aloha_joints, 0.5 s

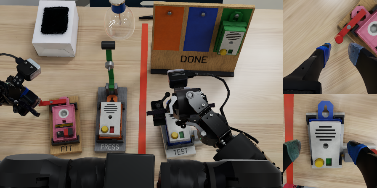R joints 19 24 -42 92 28 -30 -75, 278 -93 82, 25 4 -97, 16 -99 0, 71. L joints -26 -53 38 62 -46 -39 37, 315 292 85, 32 -26 -91, -62 -78 1, 27. Camera -99 -8 1012, 42 1 -91, 2 -100 0
[-0.445, -0.933, 0.665, 1.089, -0.796, -0.673, 0.648, 0.30, 0.327, 0.418, -0.732, 1.611, 0.496, -0.530, -1.314, 0.77]

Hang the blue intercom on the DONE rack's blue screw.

[-0.477, -0.962, 0.755, 1.093, -0.832, -0.646, 0.608, 0.31, 0.322, 0.390, -0.724, 1.560, 0.477, -0.500, -1.289, 0.78]
